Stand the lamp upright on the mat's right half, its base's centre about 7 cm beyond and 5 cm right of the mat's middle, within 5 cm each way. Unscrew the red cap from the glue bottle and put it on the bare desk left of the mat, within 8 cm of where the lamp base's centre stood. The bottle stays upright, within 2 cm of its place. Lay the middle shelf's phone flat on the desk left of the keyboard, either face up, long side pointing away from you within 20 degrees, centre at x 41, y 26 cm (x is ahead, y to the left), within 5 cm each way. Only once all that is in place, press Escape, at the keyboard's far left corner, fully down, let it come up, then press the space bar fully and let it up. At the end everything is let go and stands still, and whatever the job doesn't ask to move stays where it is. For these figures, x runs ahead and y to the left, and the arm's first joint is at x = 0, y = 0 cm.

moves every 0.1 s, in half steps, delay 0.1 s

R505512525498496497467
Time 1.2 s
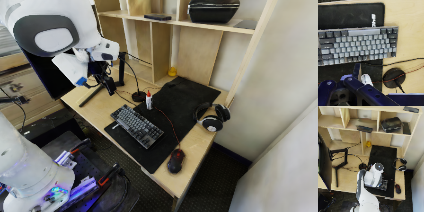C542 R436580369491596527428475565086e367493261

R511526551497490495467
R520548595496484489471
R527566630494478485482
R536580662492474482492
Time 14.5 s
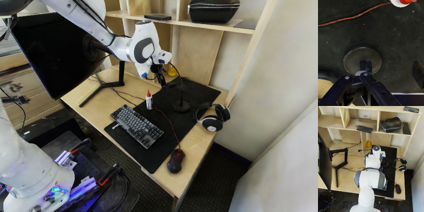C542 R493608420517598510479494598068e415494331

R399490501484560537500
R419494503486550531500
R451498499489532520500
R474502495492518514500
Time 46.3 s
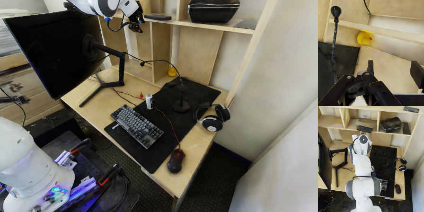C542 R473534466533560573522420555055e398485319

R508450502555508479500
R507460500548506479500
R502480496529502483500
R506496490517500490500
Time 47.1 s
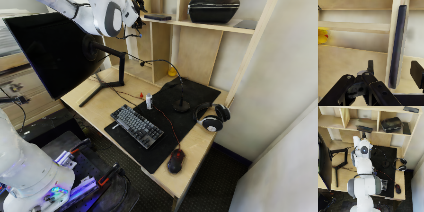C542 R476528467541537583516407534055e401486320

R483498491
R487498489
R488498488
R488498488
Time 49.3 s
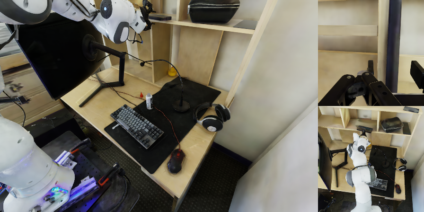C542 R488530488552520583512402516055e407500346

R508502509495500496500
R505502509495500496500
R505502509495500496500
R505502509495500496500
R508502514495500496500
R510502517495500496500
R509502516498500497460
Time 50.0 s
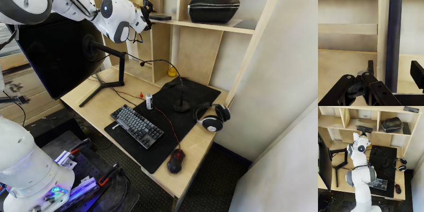C542 R489530488553521582512402517055e407500346

R508502514498500497460
R506502510498500497460
R505502509498500497460
R504500507498500497469
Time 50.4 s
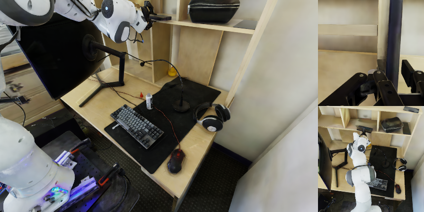C542 R489530489553521582512402517021e407501347

R505500504498500497479
R505502504496500498480
R505502504496500498480
R503502505
R503502505
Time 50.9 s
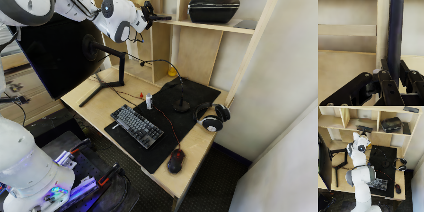C542 R489530489553521582512402517020e407501347

R503504505
R503504505
R498482497
R493460488
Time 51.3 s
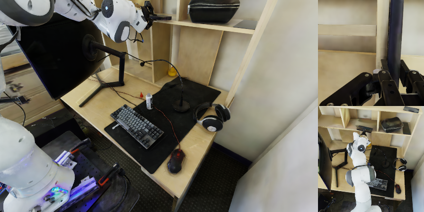C542 R489530489553521582512402517020e406501347

R482452473
R471452459
R473466462496498498483
R480480465495498499483
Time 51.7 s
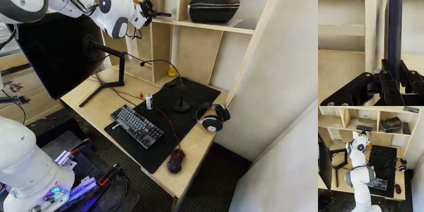C542 R487524487553520582511402516018e405499345

R487490470495498499483
R490496476
R492494479
R493492481
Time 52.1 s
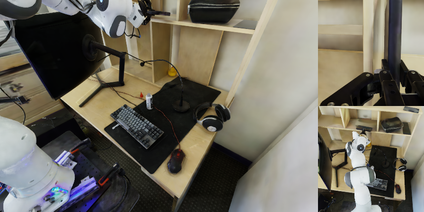C542 R487524486553521582512402517018e404498344

R494490482
R494488482
R494488482
R494488482
R494488482
R494488485
R495492487
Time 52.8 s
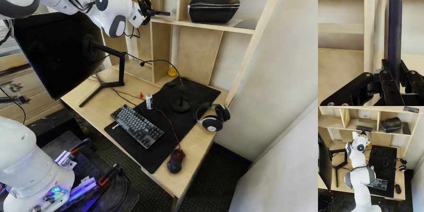C542 R486523485553521582510402518018e403497342

R496496493
R498502497
hold
hold
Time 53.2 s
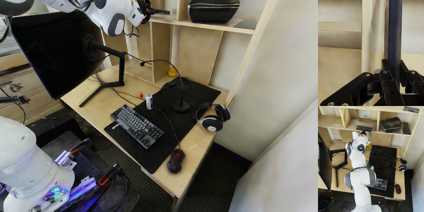C542 R486523484553521582510402519018e403496341

hold
hold
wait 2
R482496489493494511490
R465490476485486525490
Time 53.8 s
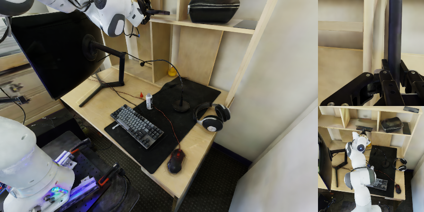C542 R486523484552522582511403520018e403495339

R440492456473476537490
R421490435464468542490
R401510417456460540490
R388534403451454535490
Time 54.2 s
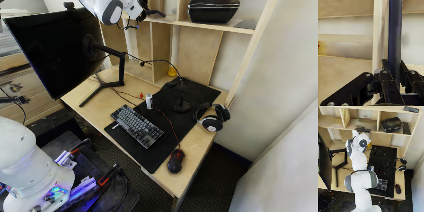C542 R476523479533545583525411538018e400489329

R379574399448446521490
R374606400448440510490
R375632404452434500490
R379646408455432494490
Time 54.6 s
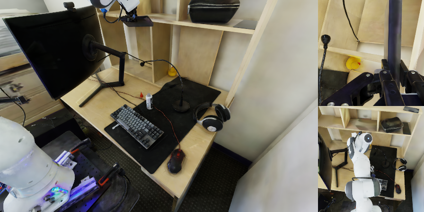C542 R457534465503569573514428568018e397484317

R385652414463428492490
R390652418470426492490
R395652422478422494490
R399652427484420496490
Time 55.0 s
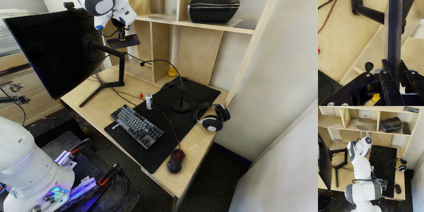C542 R438558452480581555481442579018e395483313

R402650432490418499490
R406652439494418501490
R409658447499420505490
R411664450503422510490
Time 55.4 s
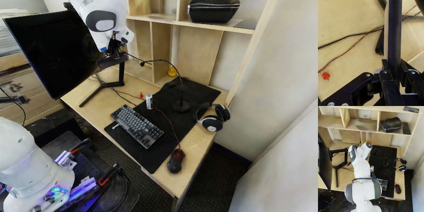C542 R420582439457583535445445563018e397484317

R415670453507432517490
R417674453509438523490
R422676453512454532490
R426678453514466540490
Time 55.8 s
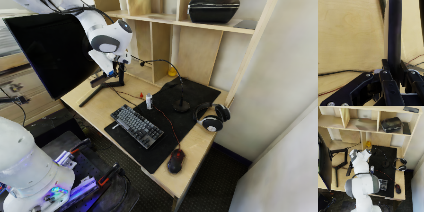C542 R406603431440577523434437541018e400488327

R436678454517482548490
R446678455517494553490
R462660467513500546490
R474644478510502538490
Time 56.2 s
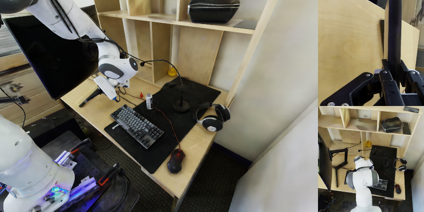C542 R395628422421558523449419529018e408497340

R486610492506502526490
R495582507503502517490
R503560517500502512490
R507550519500502507490
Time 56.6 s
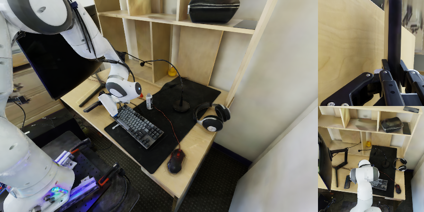C542 R392642419416548525457413525018e415506349

R509536516499504505533
R509528511496504505533
R511520507495504503532
R511518507495504503522
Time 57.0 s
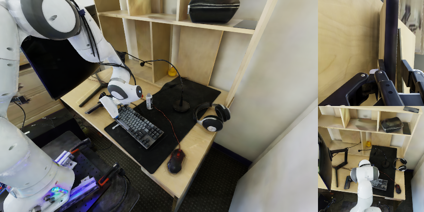C542 R391644420415547525459412524038e417509351

R510518506495504503512
R512520505494504501500
R511520503494504501500
R511520503494504501500
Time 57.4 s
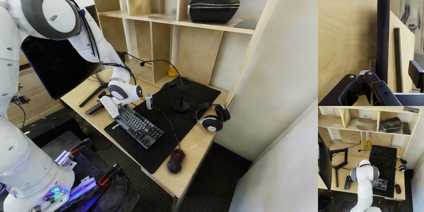C542 R392644421415547525459412524050e417510352

R511520503494504501500
R511520503494504501500
R511520503494504501500
R509520504494502501500
R507518505
R505512504
R504508502
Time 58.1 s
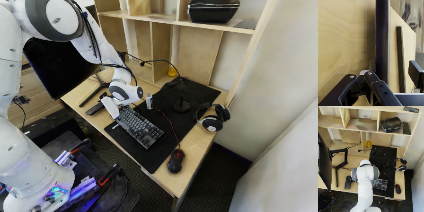C542 R393645421415546526460412526050e418511352

R503508501
R502508499
R502508499
R502508499
R502508499
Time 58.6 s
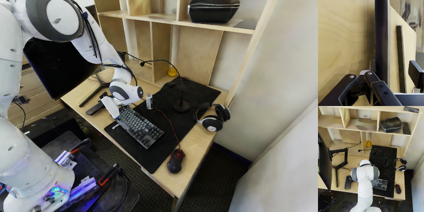C542 R393645421415546526460412526050e418511352

R502508499
R501508497
R501506497
R500506496
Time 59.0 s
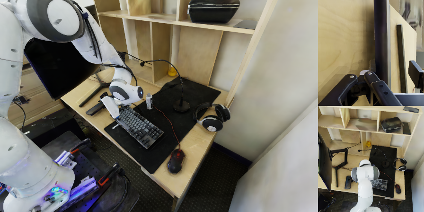C542 R393645422415546526460412527050e418511352

R500506496
R500506496
R517486493498498497500
R535464489495498491500
R559432491486500471500
R582400494474502451500
R588384500465506432460
